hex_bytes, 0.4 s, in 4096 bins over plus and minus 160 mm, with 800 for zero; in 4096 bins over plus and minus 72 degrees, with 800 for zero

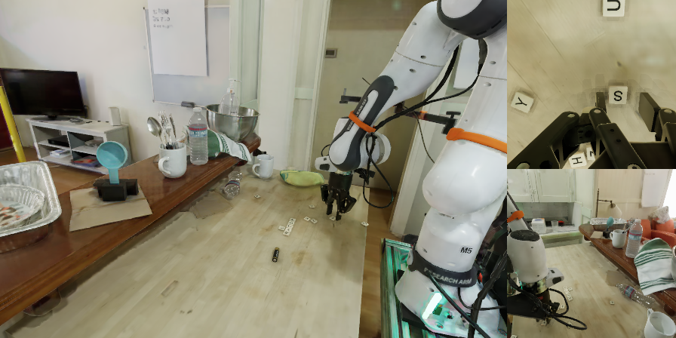R 305 503 814, -1 100 -1, 54 0 -84, 39. Camera 525, 2 39 92, 100 -4 0

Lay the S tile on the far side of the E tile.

80280580D800800800911
